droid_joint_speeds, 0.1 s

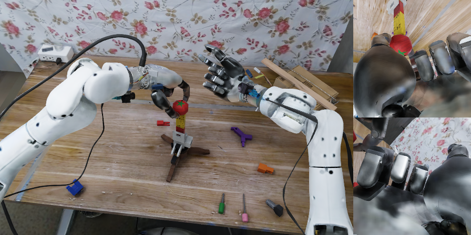R joints -36 -23 1 -104 102 -58 -33, 645 -76 380, 61 66 45, -37 -27 89, 52, tips 26 -128 249, 26 -191 248, 29 -143 144, 51 -138 138, 63 -148 117. L joints 16 43 41 -122 29 20 -57, 524 -11 281, -10 -23 -97, 95 -33 -2, 42, tips -46 145 231, -45 198 231, -14 157 133, 6 159 130, 23 168 117. Camera 36 -36 891, 60 4 -80, 6 -100 0

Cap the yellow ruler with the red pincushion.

[0.00, 0.00, 0.00, 0.00, 0.00, 0.00, 0.00, 0.43, 0.000, 0.000, 0.000, 0.000, 0.000, 0.000, 0.000, 0.000, 0.000, 0.000, 0.000, 0.000, 0.000, 0.000, 0.000, 0.04, 0.00, 0.02, 0.02, 0.03, -0.01, 0.06, 1.00, 0.000, 0.000, 0.000, 0.000, 0.000, 0.000, 0.000, 0.000, 0.000, 0.000, 0.000, 0.000, 0.000, 0.000, 0.000]
